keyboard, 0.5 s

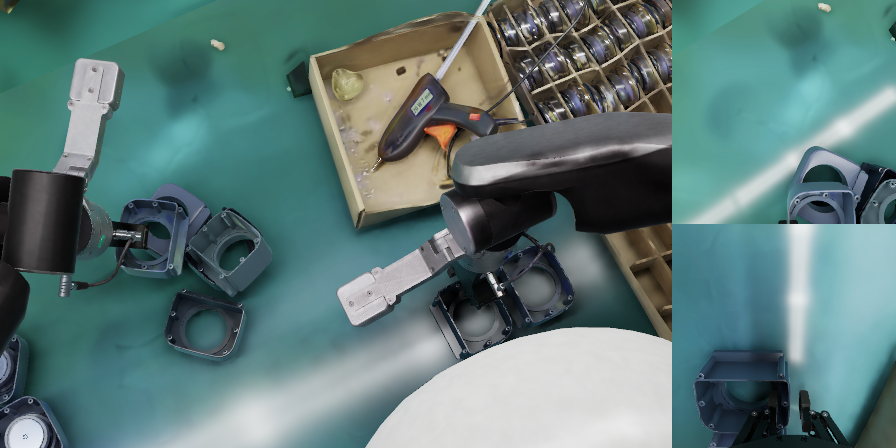R 139 1042 252, 0 100 -1, -43 1 90, 21. L -233 1009 295, 3 97 26, 99 0 -11, 2. Camera 1074, 0 96 29, 100 0 0

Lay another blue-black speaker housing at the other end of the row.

R> a4 r52 w3 k1 j2 L> a8 r37 s2 e2 x2
